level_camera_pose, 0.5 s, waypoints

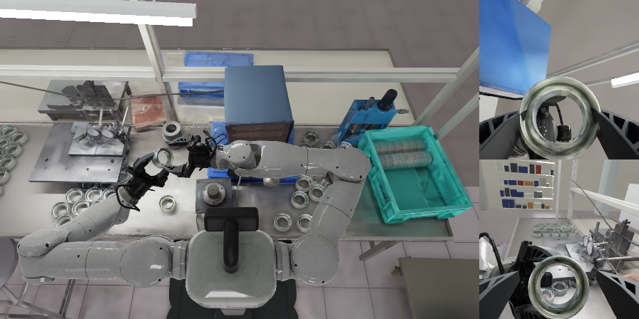R -222 823 502, -95 24 19, 18 -7 98, 79. L -262 856 508, 68 -55 50, -66 -75 7, 68. Camera 1159, 1 86 51, 100 -1 0
R444706375405524519518493598079 L434714377568445550434425507068

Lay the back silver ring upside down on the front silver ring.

R444706375405524519518493598080 L438711376568445549435425507056
